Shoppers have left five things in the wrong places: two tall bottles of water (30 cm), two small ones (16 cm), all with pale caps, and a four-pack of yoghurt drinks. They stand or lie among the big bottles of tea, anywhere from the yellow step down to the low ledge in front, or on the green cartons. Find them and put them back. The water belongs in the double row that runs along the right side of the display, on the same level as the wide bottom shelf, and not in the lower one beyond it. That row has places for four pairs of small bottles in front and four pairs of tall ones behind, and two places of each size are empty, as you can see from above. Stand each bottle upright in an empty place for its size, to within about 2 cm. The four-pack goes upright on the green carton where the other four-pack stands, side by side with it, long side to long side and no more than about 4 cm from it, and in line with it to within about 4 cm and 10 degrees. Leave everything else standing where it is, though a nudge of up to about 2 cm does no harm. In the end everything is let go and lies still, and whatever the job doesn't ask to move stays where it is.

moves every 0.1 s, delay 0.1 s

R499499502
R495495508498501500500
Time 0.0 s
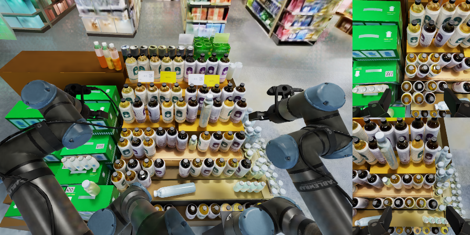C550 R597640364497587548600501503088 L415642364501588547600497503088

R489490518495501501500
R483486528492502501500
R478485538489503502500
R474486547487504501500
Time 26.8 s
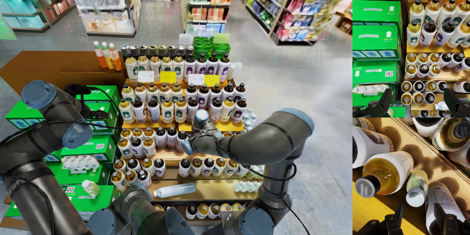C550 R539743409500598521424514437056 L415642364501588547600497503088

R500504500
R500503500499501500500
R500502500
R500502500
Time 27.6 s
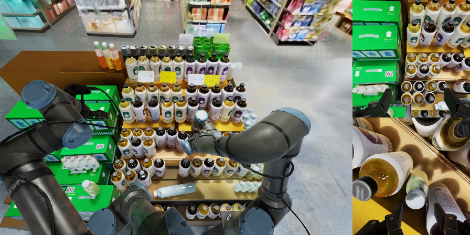C550 R539745409501598520423513437056 L415642364501588547600497503088

R500503500
R500503500
R500503500
R500503500
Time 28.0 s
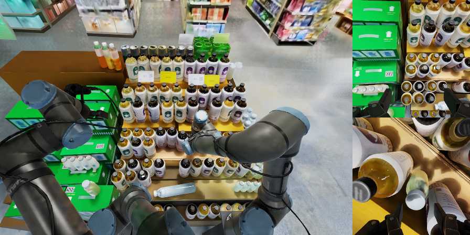C550 R539746409501598520423513437056 L415642364501588547600497503088

R500504501
R500503501
R500503501
R500502500
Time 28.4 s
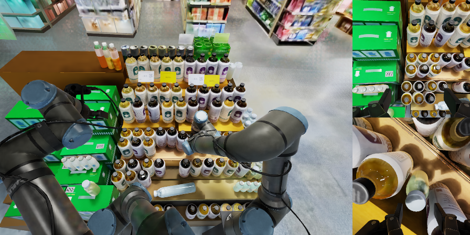C550 R539747409501598520423513437056 L415642364501588547600497503088

R500503500
R500503500
R500504500
R500504500
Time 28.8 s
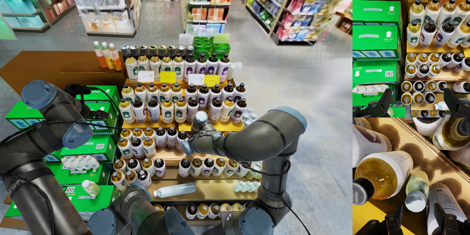C550 R539748410501598520423513437056 L415642364501588547600497503088

R500503501
R500503501
R500503501499500499500
R500503500
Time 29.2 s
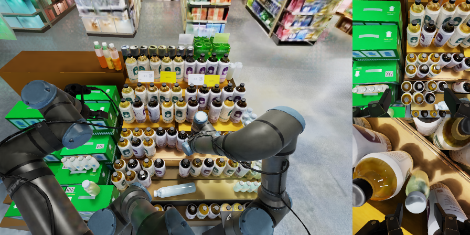C550 R539749410501598520423513437056 L415642364501588547600497503088

R500503500
R500503500
R500503500
R500502500
